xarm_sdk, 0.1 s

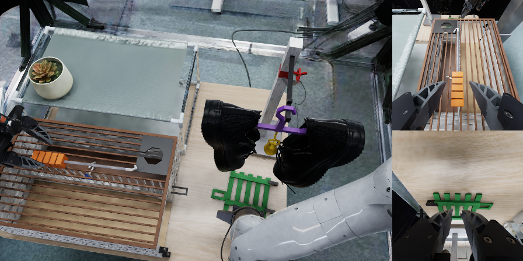R 317 -70 57, 50 -4 -87, 8 100 0, 21. L 333 436 224, 1 -53 -85, -100 -1 -1, 50. Camera 86 33 928, 45 7 -89, 15 -99 0
right.set_servo_cartesian([317.4, -69.8, 56.9, 179.9, 29.9, 175.1])
right.set_gripper_position(230)
left.set_servo_cartesian([332.9, 435.9, 223.8, -179.4, -31.9, -89.6])
left.set_gripper_position(537)

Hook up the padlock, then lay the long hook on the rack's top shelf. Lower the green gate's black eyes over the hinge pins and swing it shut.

right.set_servo_cartesian([317.3, -68.5, 37.4, 180.0, 29.8, 175.1])
right.set_gripper_position(225)
left.set_servo_cartesian([331.9, 436.5, 204.3, -179.7, -31.8, -89.4])
left.set_gripper_position(535)
